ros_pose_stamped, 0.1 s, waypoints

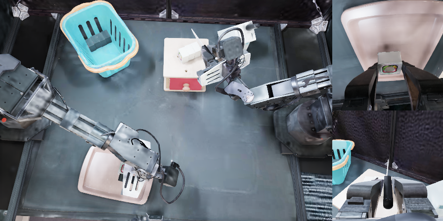R 161 -119 195, 84 46 -27, 49 -87 4, 12. L -174 100 50, 3 33 -94, -99 14 2, 35. Camera -283 -21 827, 36 1 -93, 6 -100 1
right_pose: {position: {x: 0.1614, y: -0.1190, z: 0.1952}, orientation: {x: -0.769, y: -0.212, z: -0.587, w: 0.137}}
right_gripper: {position: 0.0120}
left_pose: {position: {x: -0.1743, y: 0.1005, z: 0.0496}, orientation: {x: -0.645, y: 0.745, z: 0.118, w: 0.123}}
left_gripper: {position: 0.0354}

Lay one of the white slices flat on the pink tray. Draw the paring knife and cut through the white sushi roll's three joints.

right_pose: {position: {x: 0.1615, y: -0.1188, z: 0.1951}, orientation: {x: -0.769, y: -0.212, z: -0.587, w: 0.137}}
right_gripper: {position: 0.0000}
left_pose: {position: {x: -0.1726, y: 0.1016, z: 0.0471}, orientation: {x: -0.648, y: 0.742, z: 0.117, w: 0.122}}
left_gripper: {position: 0.0000}
